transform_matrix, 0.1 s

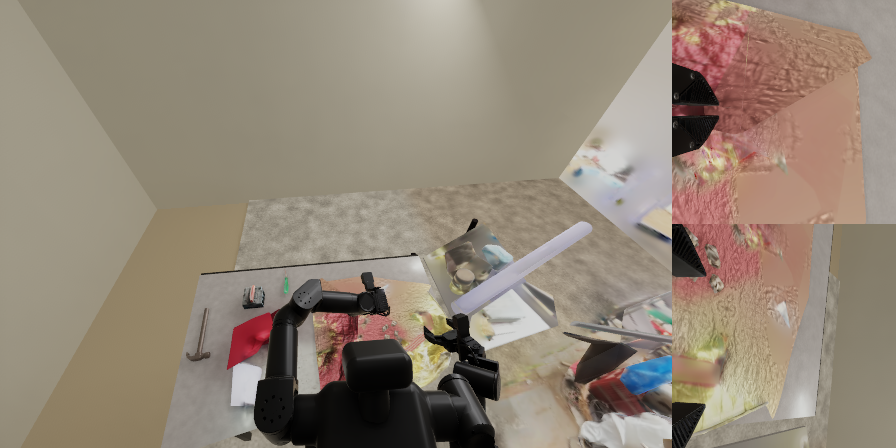R 369 -329 177, 77 24 -60, 28 -96 -2, 103. L 477 -8 100, 29 33 -90, 25 -93 -26, 9. Camera -117 77 1276, 71 0 -71, -1 -100 -1
right matrix: 0.579 0.283 0.765 0.369 0.157 -0.959 0.236 -0.329 0.800 -0.016 -0.599 0.177; gripper: 0.103
left matrix: 0.923 0.251 0.291 0.477 0.150 -0.933 0.328 -0.008 0.354 -0.259 -0.899 0.100; gripper: 0.009

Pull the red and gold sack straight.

left matrix: 0.927 0.244 0.285 0.474 0.146 -0.935 0.323 -0.009 0.346 -0.258 -0.902 0.098; gripper: 0.000
